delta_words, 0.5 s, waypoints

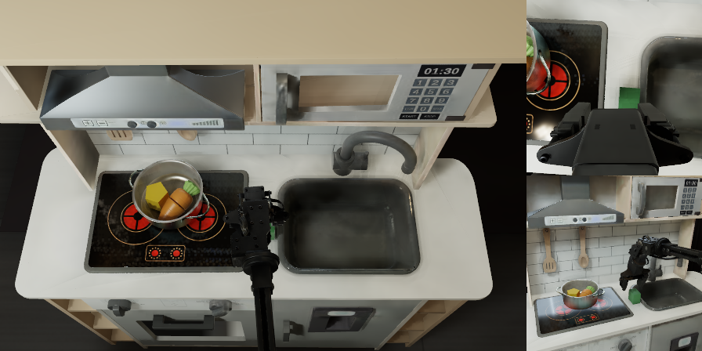R -28 800 338, -3 94 33, 100 2 5, 49. Camera 869, -2 89 46, 100 2 0

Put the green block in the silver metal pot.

R right 15 down 11 near 1 cw 3 open 1
